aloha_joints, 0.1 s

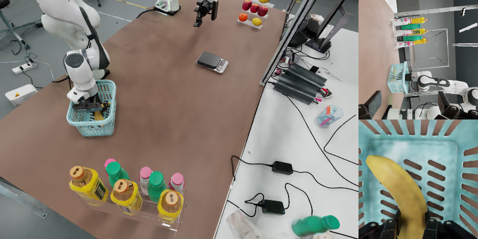R joints -43 4 -2 -167 -2 171 12, 240 -753 30, 0 0 -100, -81 -58 0, 36. L joints -14 21 -22 -127 -117 114 70, 439 0 275, 4 -100 0, -9 0 100, 87. Camera 855 -1140 881, -21 54 -81, 89 45 7
[-0.238, 0.363, -0.384, -2.219, -2.041, 1.993, 1.221, 1.00, -0.745, 0.072, -0.037, -2.921, -0.038, 2.984, 0.217, 0.42]

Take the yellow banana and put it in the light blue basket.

[-0.238, 0.363, -0.384, -2.219, -2.041, 1.993, 1.221, 1.00, -0.743, 0.110, -0.036, -2.913, -0.037, 3.015, 0.221, 0.01]
